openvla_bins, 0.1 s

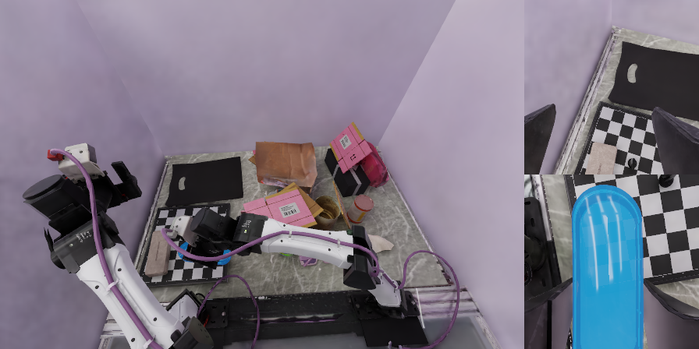R -175 234 642, -70 37 61, 12 -78 61, 56. L -390 24 561, -31 -54 78, 94 -28 18, 88. Camera 826, -3 -63 -78

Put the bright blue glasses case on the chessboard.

123 131 131 128 125 125 132 128 128 128 128 128 128 254
